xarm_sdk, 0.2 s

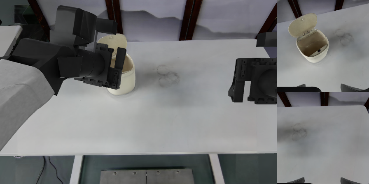R 335 -251 227, 73 1 -68, 0 -100 -1, 74. L 386 125 231, 67 -20 -71, -29 -96 1, 74. Camera 59 19 621, 59 3 -81, 1 -100 -3
right.set_servo_cartesian([335.2, -251.1, 227.3, -178.9, -47.0, -1.0])
right.set_gripper_position(850)
left.set_servo_cartesian([386.3, 124.6, 230.7, 179.6, -44.4, -16.3])
left.set_gripper_position(850)

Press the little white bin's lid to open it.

right.set_servo_cartesian([335.2, -251.1, 227.0, -178.9, -46.9, -1.0])
left.set_servo_cartesian([383.3, 126.6, 229.5, 180.0, -44.1, -16.0])
